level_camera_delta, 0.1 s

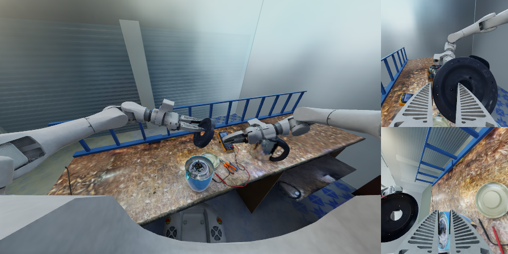R 205 404 482, -91 39 12, 40 89 20, 24. L 45 293 470, 96 26 6, 3 9 -100, 57. Base. Camera 656, 0 54 84, 100 0 0

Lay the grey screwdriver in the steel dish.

R514525502506498485501 L500517492499501515493 B500500500
